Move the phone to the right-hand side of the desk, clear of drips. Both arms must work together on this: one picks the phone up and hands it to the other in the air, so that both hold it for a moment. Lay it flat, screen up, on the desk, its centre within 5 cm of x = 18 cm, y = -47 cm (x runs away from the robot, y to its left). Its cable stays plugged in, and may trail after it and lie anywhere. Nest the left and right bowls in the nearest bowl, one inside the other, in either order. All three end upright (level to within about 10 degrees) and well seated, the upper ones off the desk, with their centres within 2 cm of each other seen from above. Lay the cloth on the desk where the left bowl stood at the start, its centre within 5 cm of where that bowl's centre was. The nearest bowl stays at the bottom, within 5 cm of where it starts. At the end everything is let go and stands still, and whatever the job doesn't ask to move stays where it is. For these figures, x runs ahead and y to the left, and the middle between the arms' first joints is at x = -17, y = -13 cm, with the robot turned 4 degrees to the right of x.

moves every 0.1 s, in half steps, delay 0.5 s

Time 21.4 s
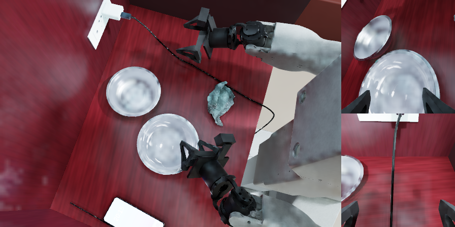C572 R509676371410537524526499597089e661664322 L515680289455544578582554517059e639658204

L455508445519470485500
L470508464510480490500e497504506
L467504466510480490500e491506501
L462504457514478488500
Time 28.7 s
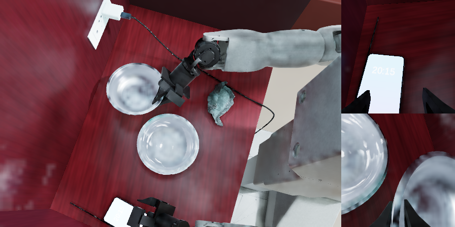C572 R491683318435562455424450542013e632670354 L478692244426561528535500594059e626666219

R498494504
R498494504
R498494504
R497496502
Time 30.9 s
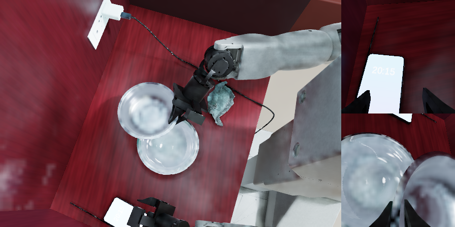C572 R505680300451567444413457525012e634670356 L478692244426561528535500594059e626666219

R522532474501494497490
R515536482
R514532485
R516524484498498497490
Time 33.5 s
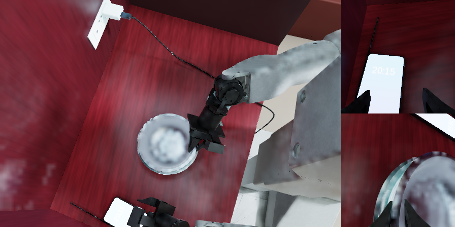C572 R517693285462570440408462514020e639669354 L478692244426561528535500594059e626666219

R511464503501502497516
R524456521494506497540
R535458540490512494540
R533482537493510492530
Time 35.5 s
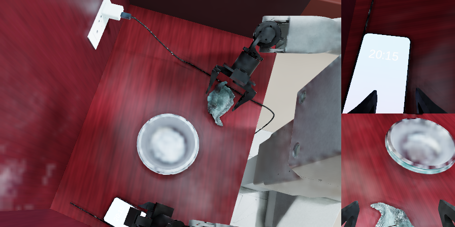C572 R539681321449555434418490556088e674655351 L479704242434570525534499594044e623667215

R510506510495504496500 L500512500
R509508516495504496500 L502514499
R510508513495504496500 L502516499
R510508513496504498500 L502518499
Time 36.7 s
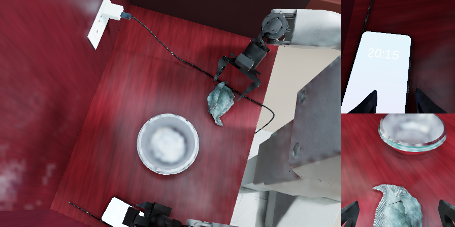C572 R544684329445552435423498564088e680652347 L477705243432569525534499594044e622668215

L506518499
L508518498
L508518498
L510518506
L513518515
L521518536
L529516555
L535512570504500495500
L535508565503500494500
L526494541503500494500
L515480526504502495500
L509474495502504499500e500498468
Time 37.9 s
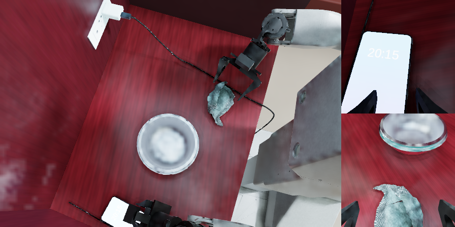C572 R544684329445552435423498564088e680652347 L478705246431569522533503594044e623667218

L507472475500508500500e498496448
L508482461497510499540
L505494453496508500540
L507498468497508499532
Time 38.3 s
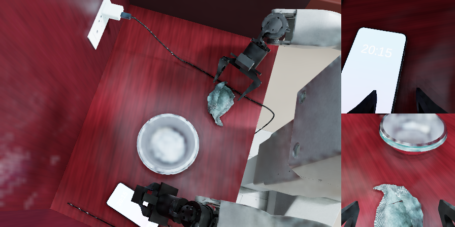C572 R544684329445552435423498564088e680652347 L483705255434571524534500594045e625667221

L508498477500506500513
L504496479500504500505
L502496483
L504498486498504501500
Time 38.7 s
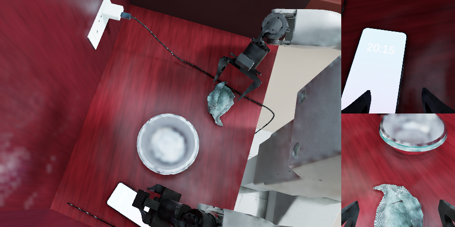C572 R544684329445552435423498564088e680652347 L484702250436572527539499592077e626666214

L504496486
L503498482501504502500
L502498483
L501498490
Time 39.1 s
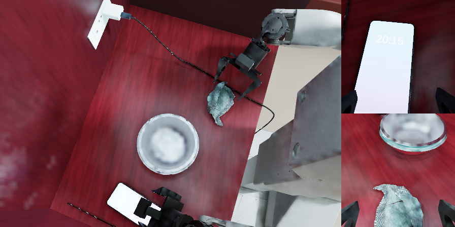C572 R544684329445552435423498564088e680652347 L486702247437572529542499591089e626665208

hold
hold
L498496501
L498496501
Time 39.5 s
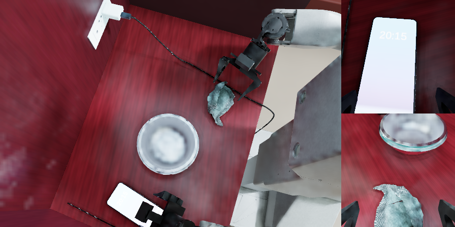C572 R544684329445552435423498564088e680652347 L486702244438572531544499590089e627664206

L498496501
hold
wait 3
R498510497 L495502496
R495518496 L493506495
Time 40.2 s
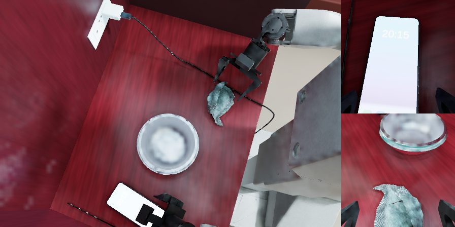C572 R544684329445552435423498564088e680652347 L487702244438572531544499590089e627664205

R492538493 L488514491
R490552490 L485522490501502502500
R486558492500500500500 L489528493
R486556492 L494530494
R489546497 L498524497
R492538498 L499516498
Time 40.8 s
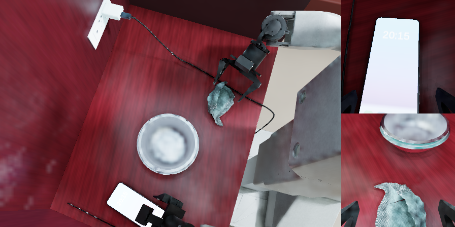C572 R544688328446552434422499563088e680652346 L486702243437571531544499590089e626664204

R496524500 L500508500
R496516500 L500504500
R494506501500502500460 L500504500499498498460
R493502500500502500460 L500504500499498498460
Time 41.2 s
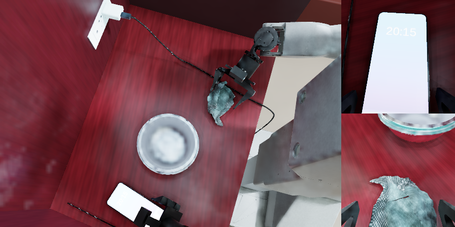C572 R543699327447553434422500563088e678654345 L484707242437571532545499589089e625664204

R496502500501500502460 L500504500500500500460
R505520504504500495460 L500504500500500500460
R512528505505502493460 L500504500500500500460
R514532504504502491463
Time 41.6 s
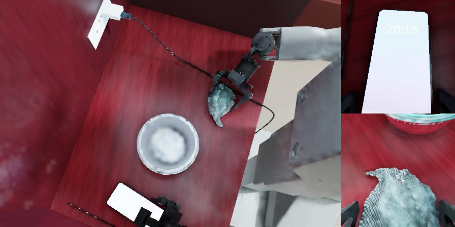C572 R542702327446552434422500563076e677655345 L484707242437570532545500589078e625664204

R513534506506502490478
R513532506504502491479
R513532506504502491480
R511532507504502491480
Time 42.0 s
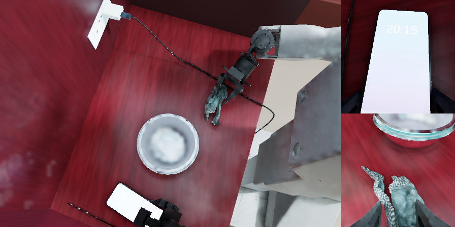C572 R540697326444548433422497563022e676655344 L484707242437570532545500589078e625664204

R510518506504502491490 L503494501
R507502505504502491490 L504486502
R501466502505502493490 L512464505498504501490
R495434496504500495490 L518444508498508501490
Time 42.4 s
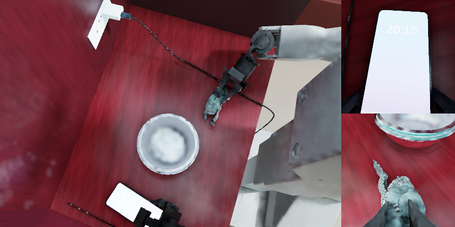C572 R540697326444548433422497563021e676655344 L484707242436570532545500589078e625664204

R487412494503500498483 L535416517499518505490
R481398490501500502486 L545402518497528511490e525470435
R483426494502500503486 L549408518495530512490
R487454498502500503486 L552426514496528509490
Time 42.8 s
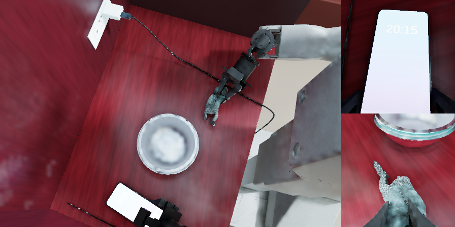C572 R540696325446551433423500563017e676655345 L485707242438572531545500589078e626663202

R495476499 L545436511497524506490
R496486500 L552444514496524509490
R497492502 L558450520496526509490
R497496502 L563458521498526508490
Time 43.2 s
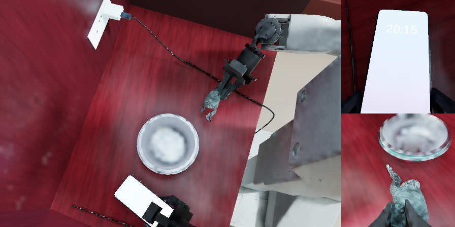C572 R538679324445552434423500564014e676655346 L494692246441571540558502581078e629659194

L559468519497522506490e531460461
L549472518499518505490e528468477
L542474520500516504490
L532474519501514506490
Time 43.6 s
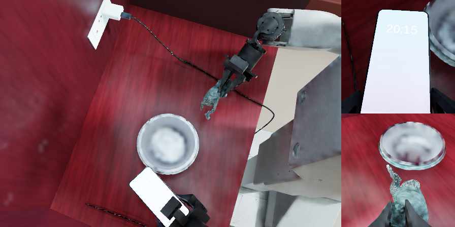C572 R538677324446552434423500564014e675656346 L503684248445570546570507572078e634652183

L524478514501512506490
L520480511500508504490
L518482511500508504490
L514480513500508504490e511494503
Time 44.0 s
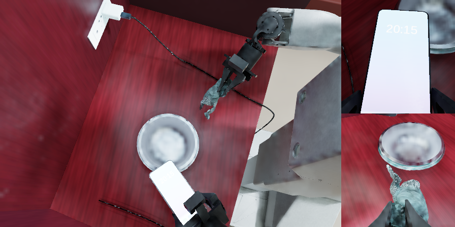C572 R538677324446552434423500564014e675656346 L514681250451570552578509562078e639645176

L513482511502508503490e513496506
L513480511502506503490
L513478511503506505490
L507482508500504504490
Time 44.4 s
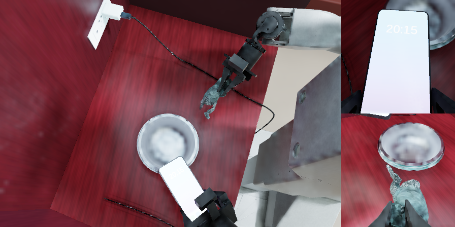C572 R538676324446552434423500564014e674656346 L518680251452570553580511558078e641642174

L501484506
L499484505
L498482508
L498484508
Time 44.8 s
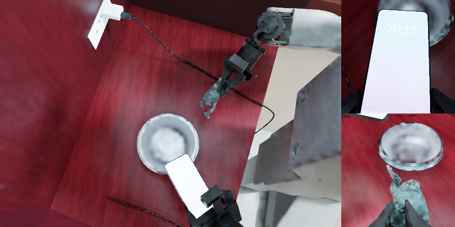C572 R537676324446552434423500564014e674656346 L521679253454570555583511555078e643641174

L499488505
L497494502
L499496503
hold
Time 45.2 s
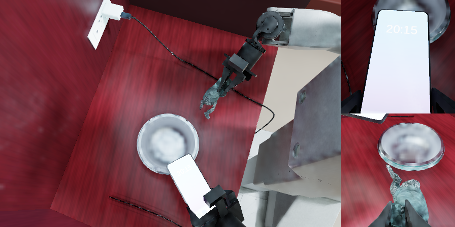C572 R537676324446552434423500564014e674656346 L522678253454570555583512555078e644640174

hold
hold
hold
R485496502
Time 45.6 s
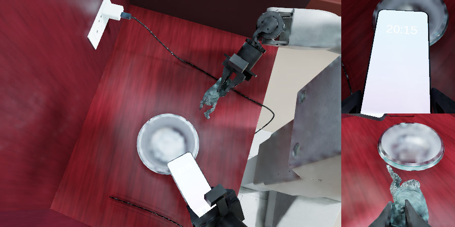C572 R537676324446552434423500564014e674656347 L521677253454569555583512554078e644640174

R471492503501498502490
R445482504504496502490
R431478508
R427476510505498504490
R425478506505498504490
R427484501504496502490
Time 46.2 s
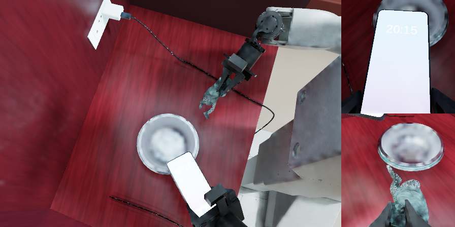C572 R535675324446552434423499563014e671658348 L521677253453569556583512554078e644640174

R425484497504496502490
R419486496505498504490
R421492488505496504490
R424496479
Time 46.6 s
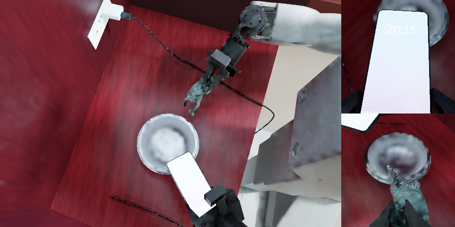C572 R523671325447553434421497562014e657664352 L521677253453569555583512554078e644640174

R424496479504498502490
R423494478502498503490
R422494476502496503490
R449496488
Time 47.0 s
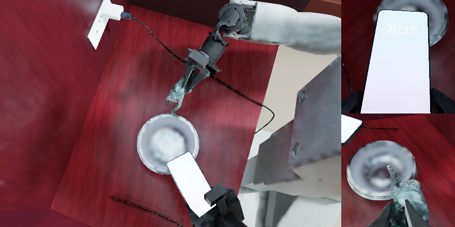C572 R509670322448554434419494559014e642668355 L521677253453569556583512554078e644640174

R451496482
R446502471503498501490
R436506461503496501490
R435496452503496505490
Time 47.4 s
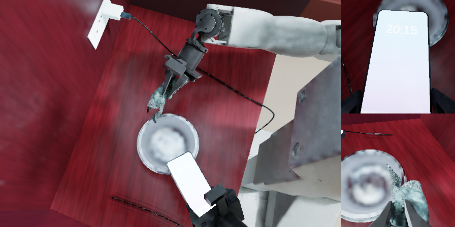C572 R495670318449555434418492557014e628670356 L521677253453569556583512554078e644640174

R444498447503498505490
R452504437
R457508433501496502490
R458508434502498503490
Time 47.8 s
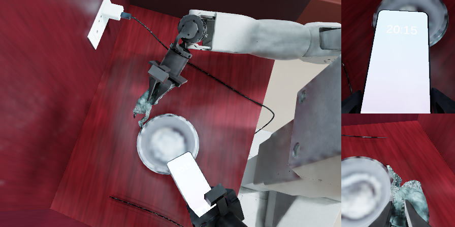C572 R486671312452557433416492554014e617671354 L521677253453569556583512554078e644640174

R458506434502498503490
R471500457
R471500454502498503490
R464508449504498502490
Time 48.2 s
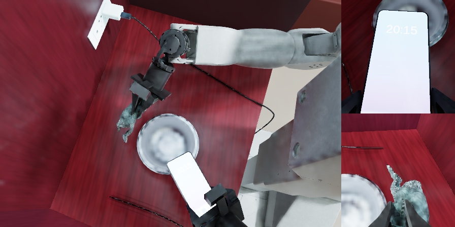C572 R476672302451557434415489552014e606671349 L521677253453569556583512554078e644640174

R459512436504496502490
R471498450
R470498452
R466508448502498503490
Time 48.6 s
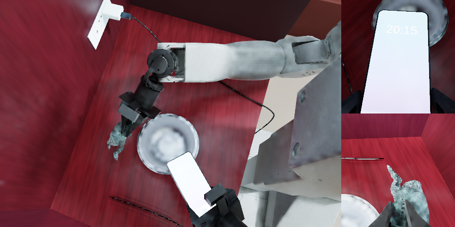C572 R471673292451557434415487551014e599671343 L521677253453569556583512554078e644640174

R460516438504496502490
R465526435500494504490
R462538450
R471544466e476492491
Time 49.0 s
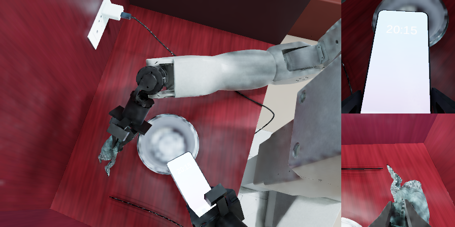C572 R465674282452558434414486549014e593670338 L521677253453569556583512554078e644640174

R481552479e483494503
R487548489
R484542500
R490536494
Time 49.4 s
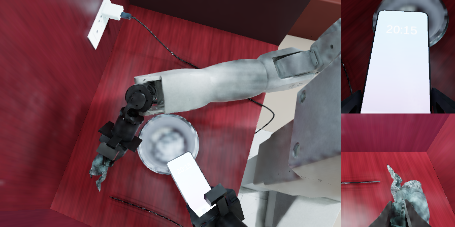C572 R458680271452557433413483547014e588669333 L521677253453569556583512554078e644640174

R492526491
R491514489e489496509
R492510491e487496514
R493510495
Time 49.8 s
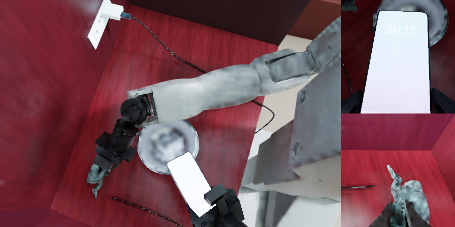C572 R455690269453559434413483547014e585668332 L521677253453569556583512554078e644640174

R491514505
R495520503
R496518498
R498516497e493498511
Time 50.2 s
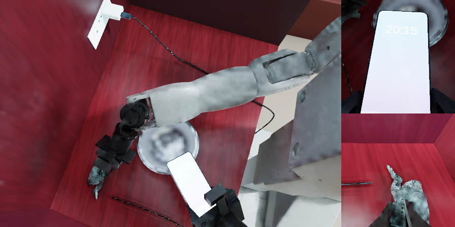C572 R454694266454558433413484546014e584668332 L521677253453569556583512554078e644640174

R499512498e495498512
R502512503
R501510509
R501510506
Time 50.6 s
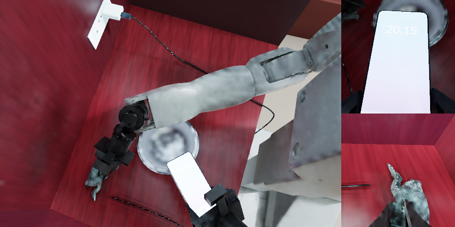C572 R453696267452557433413482547014e583667333 L521677253453569556583512554078e644640174

R502510503
R502508503
R502508503
R501506502
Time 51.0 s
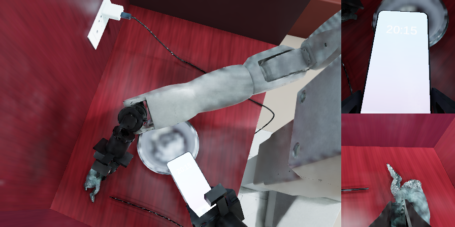C572 R452696266452557433414482547014e582667334 L521677253453569556583512554078e644640174

R503506501
R501506502
R501504502
R503504501
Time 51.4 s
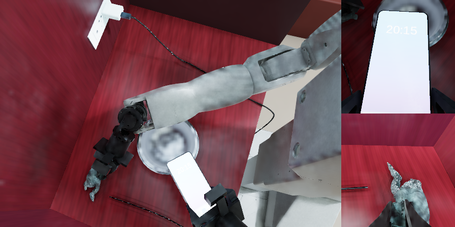C572 R452696266452557433414482547014e582667334 L521677253453569556583512554078e644640174

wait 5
R501502502502500499540
R500502500502500499540
R499498498500500500540
R499490494498498501539
R497490495498498501526
R497490495498500501512
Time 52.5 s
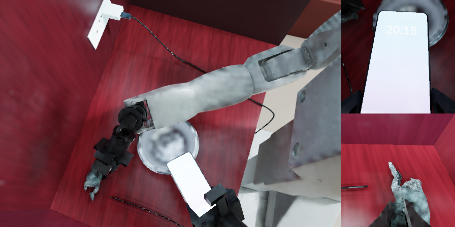C572 R452697267452558434414482547019e582667334 L521677253453569556583512554078e644640174

R495490496
R498492497
R499494498
hold
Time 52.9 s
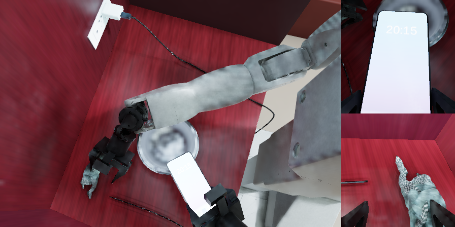C572 R453698268453559434413483547078e582667335 L521677253453569556583512554078e644640174

R501484502
R504470507
R512448514
R517436522501500502500
R514448524 Le508506514
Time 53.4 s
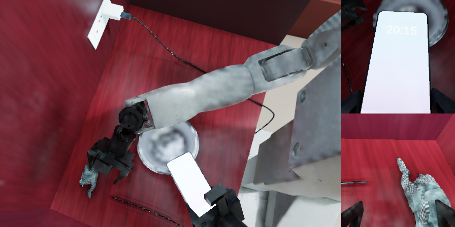C572 R453698267453559434413483547079e582667335 L521677253453569556583512554078e644640174

R533466525500500504511 Le508506518
R554474526501498506511
R562484527502498503507
R565498529504500502500 L496498498
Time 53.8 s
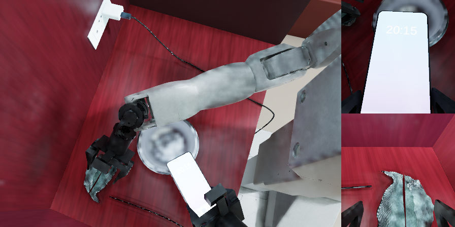C572 R454688269452558434414483547079e584668337 L521677253453569556583512554078e644640174

R567498528504500507500 L496498498
R576496528503500510500 Le507506517
R555506524 Le509506520
R555506524503500505500
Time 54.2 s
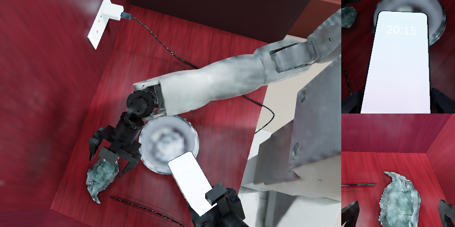C572 R462681273451556434414479546088e590669342 L522677254454569556583512554078e645641175

R559498526503498510500
R572486528504498514500
R554504522504500507500
R556508521504500507500 Le508506518
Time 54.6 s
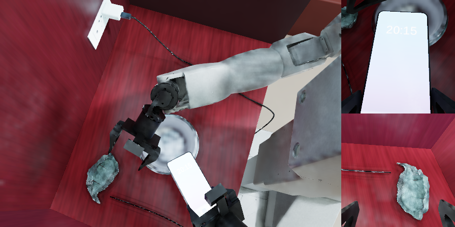C572 R475680277449555434415476546088e603671348 L521677253454569556583513554078e645641176

R561498522504498511500 Le510506522
R573486527505498516500
R554504522504498507500
R556506521504500507500
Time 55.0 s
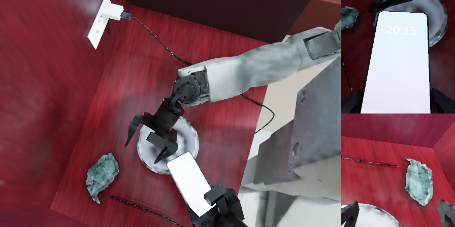C572 R486678281446553435416470545088e615671353 L521677253454569556583512554078e646642178

R560496523504500511500
R574488524504498514500 Le508506518
R558506517505498504500 Le510506522
R557506518504498507500 L499498503501502502490
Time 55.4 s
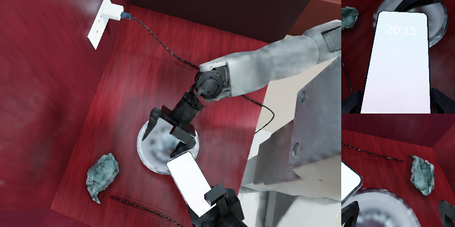C572 R497677285442550436418463544088e627669359 L521677253453569556583512554078e647643180

R560492523505498513500 L501498506500506504490
R575488526505498516500 L504500507497508506490
R561506518504498507500 L506504506497506502490
R557506515504498507500 L510502510496510505490
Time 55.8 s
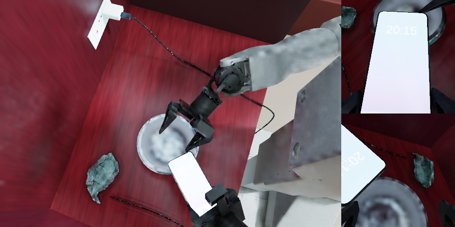C572 R508676289440548436421457543088e640666364 L522677253454569556583512554078e647643181

R560496521505498513500 L512500516494516510490e499496491
R573488527505498516500 L514500520492522514490e496494486
R564506514504496507500 L511502512495514507490
R561504513504496507500 L511500515495516507490
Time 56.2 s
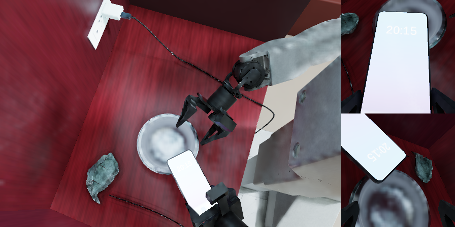C572 R518674293436544437425449542088e652660370 L521676255453568557584516551078e647643181

R560494521505498513500 L513498518493520511490
R575490526506498515500 L516498523492522514490
R574504517505496509500 L515496526489526518490
R560502512502496508500 L515496530490530522490
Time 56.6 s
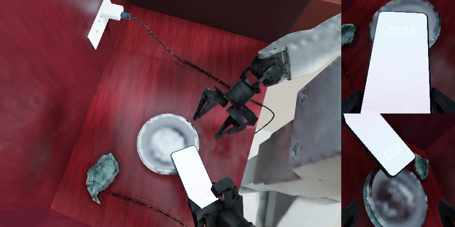C572 R529673297433540437429442540088e664652376 L522675258454566560588524541078e646642179

R532500507 L515494533488534523490
R513500502 L513494530488534523490
L514494531488534523490
L514494531489532525490e456498468
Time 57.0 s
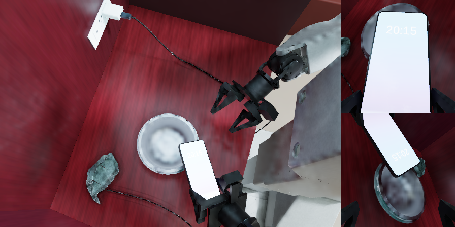C572 R540671301430535438434435538088e674643382 L525675262456564563590534528078e642641173

L512492532489532525490
L509494527489528520490
L504494519490520515490
L504496514494516513490
